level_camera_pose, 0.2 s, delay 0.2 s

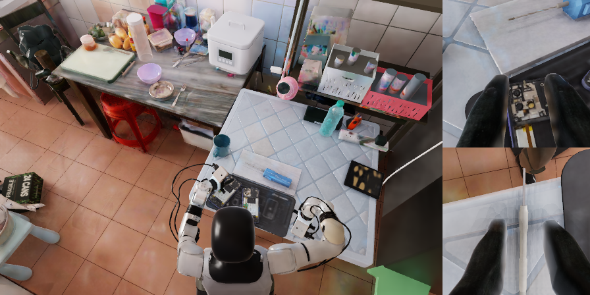R 297 1118 331, -16 96 -22, -84 -1 55, 26. L 17 1082 560, 71 44 55, 60 1 -80, 27. Camera 1158, -2 83 55, 100 2 0
R574779333484596478416499555026 L504771390571544555560501420027

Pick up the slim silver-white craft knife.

R575782333486597479416499555026 L504770390571544555560501420026
